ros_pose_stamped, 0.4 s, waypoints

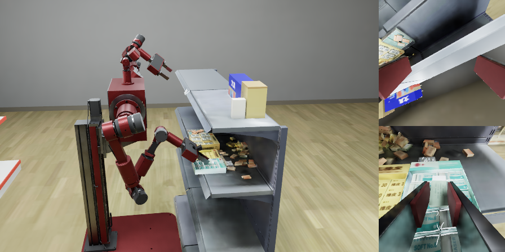R 392 -208 47, 81 -8 -58, -11 -99 0, 23. L 259 497 371, 77 1 -64, 30 88 37, 92. Camera 82 -1767 818, 13 93 -34, 99 -14 0
right_pose: {position: {x: 0.3923, y: -0.2079, z: 0.0465}, orientation: {x: 0.886, y: -0.048, z: 0.460, w: 0.022}}
right_gripper: {position: 0.0232}
left_pose: {position: {x: 0.2586, y: 0.4969, z: 0.3711}, orientation: {x: 0.218, y: 0.879, z: 0.106, w: 0.411}}
left_gripper: {position: 0.0916}

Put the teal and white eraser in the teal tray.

right_pose: {position: {x: 0.3924, y: -0.2078, z: 0.0431}, orientation: {x: 0.886, y: -0.048, z: 0.460, w: 0.022}}
right_gripper: {position: 0.0342}
left_pose: {position: {x: 0.2595, y: 0.4988, z: 0.3730}, orientation: {x: 0.217, y: 0.879, z: 0.106, w: 0.412}}
